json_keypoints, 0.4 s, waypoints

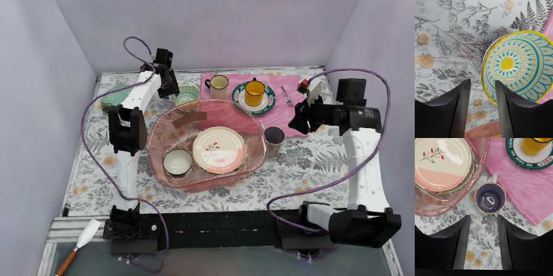R 270 -247 282, 57 58 -59, 71 -71 -1, 33. L 538 186 105, 51 0 -86, 22 -97 14, 31. Camera -208 18 982, 51 1 -86, -1 -100 -2
{"right": {"points": [201.9, -316.7, 352.7, 251.1, -228.4, 282.8, 288.9, -266.1, 282.1]}, "left": {"points": [476.7, 186.4, 208.2, 544.2, 161.0, 108.8, 532.7, 210.7, 101.7]}}

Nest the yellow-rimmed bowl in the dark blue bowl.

{"right": {"points": [201.9, -316.7, 352.8, 250.9, -228.1, 282.8, 289.2, -266.4, 282.1]}, "left": {"points": [477.5, 183.4, 190.2, 550.6, 162.7, 93.7, 537.1, 212.0, 86.8]}}
